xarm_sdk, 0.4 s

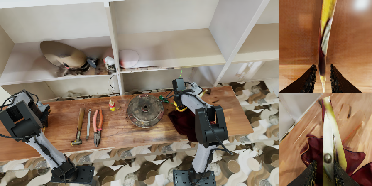R 424 -335 75, 40 -58 -71, -79 -61 4, 26. L 250 533 21, -18 -4 -98, 12 -99 2, 24. Camera -128 -43 963, 55 2 -83, 4 -100 -1
right.set_servo_cartesian([423.6, -335.5, 75.0, 176.5, -44.8, -50.2])
right.set_gripper_position(233)
left.set_servo_cartesian([250.1, 533.0, 21.5, 178.7, 10.9, 6.5])
left.set_gripper_position(213)

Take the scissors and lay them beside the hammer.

right.set_servo_cartesian([373.6, -304.8, 136.0, 178.8, -47.2, -42.0])
right.set_gripper_position(0)
left.set_servo_cartesian([243.8, 505.9, 80.8, 177.4, 10.9, 7.4])
left.set_gripper_position(268)
